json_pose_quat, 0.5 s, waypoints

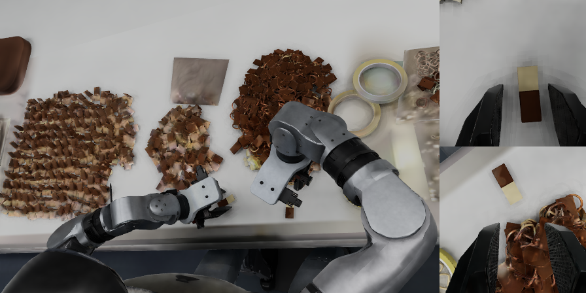R 226 -91 73, -34 19 -92, 45 89 2, 31. L 189 55 12, 25 -47 -85, -88 -47 0, 32. Camera 133 -208 705, 23 38 -90, 11 -93 -36
{"right": {"position": [0.226, -0.091, 0.073], "rotation": [0.190, -0.228, -0.954, -0.054], "gripper": 0.031}, "left": {"position": [0.189, 0.055, 0.012], "rotation": [0.141, 0.823, -0.497, 0.237], "gripper": 0.032}}

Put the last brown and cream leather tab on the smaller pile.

{"right": {"position": [0.185, -0.091, 0.042], "rotation": [0.179, 0.005, -0.984, 0.002], "gripper": 0.032}, "left": {"position": [0.187, 0.056, 0.010], "rotation": [0.143, 0.823, -0.498, 0.231], "gripper": 0.005}}
